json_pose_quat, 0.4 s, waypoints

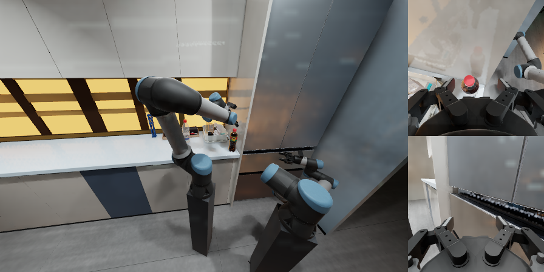R 634 -275 -45, 12 99 -7, 99 -12 4, 85. L 451 158 285, 43 -48 -76, -74 -67 1, 85. Camera -460 52 666, 81 32 -49, 37 -93 0
{"right": {"position": [0.634, -0.275, -0.045], "rotation": [0.440, -0.538, -0.497, -0.520], "gripper": 0.085}, "left": {"position": [0.451, 0.158, 0.285], "rotation": [0.142, 0.859, -0.378, 0.314], "gripper": 0.085}}

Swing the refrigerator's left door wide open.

{"right": {"position": [0.631, -0.256, -0.024], "rotation": [0.481, -0.512, -0.438, -0.561]}, "left": {"rotation": [0.142, 0.860, -0.378, 0.313]}}
